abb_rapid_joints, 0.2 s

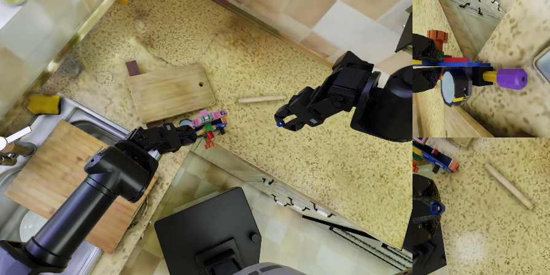R joints 26 -138 -17 -118 145 -6 -53, 406 -276 222, -1 0 -100, -86 -52 1, 20. L joints -74 36 -90 -86 -133 -24 37, 485 -32 83, 2 -70 -71, 100 2 0, 6. Camera 363 79 799, 13 -20 -97, -36 -92 14
T_ROB_R: MoveAbsJ [25.9,-138.3,-17.1,-117.6,145.2,-5.6,-53.1], vmax, fine, tool0;
T_ROB_R: g_MoveTo 19.8;
T_ROB_L: MoveAbsJ [-73.7,35.8,-90.2,-86.2,-132.6,-23.9,37.3], vmax, fine, tool0;
T_ROB_L: g_MoveTo 6.0;

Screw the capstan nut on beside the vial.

T_ROB_R: MoveAbsJ [28.0,-140.2,-19.7,-115.3,144.6,-4.2,-53.7], vmax, fine, tool0;
T_ROB_R: g_MoveTo 0.0;
T_ROB_L: MoveAbsJ [-73.6,35.8,-90.4,-86.2,-132.6,-24.2,37.4], vmax, fine, tool0;
T_ROB_L: g_MoveTo 0.0;
